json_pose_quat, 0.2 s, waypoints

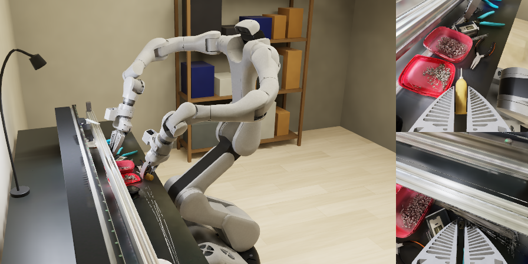R 397 -110 45, 40 10 -91, 23 -97 0, 12. L 326 142 21, 19 -52 -83, -94 -35 1, 25. Base. Camera 882 1705 818, -43 -83 -34, -89 46 0
{"right": {"position": [0.397, -0.110, 0.045], "rotation": [0.026, -0.971, -0.114, -0.207], "gripper": 0.012}, "left": {"position": [0.326, 0.142, 0.021], "rotation": [0.168, 0.788, -0.545, 0.234], "gripper": 0.025}, "base": [0.000, 0.000, 0.000]}

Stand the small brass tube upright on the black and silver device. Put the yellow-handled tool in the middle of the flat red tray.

{"right": {"position": [0.397, -0.109, 0.045], "rotation": [0.026, -0.971, -0.115, -0.208], "gripper": 0.000}, "left": {"position": [0.326, 0.143, 0.020], "rotation": [0.165, 0.788, -0.545, 0.233], "gripper": 0.000}}
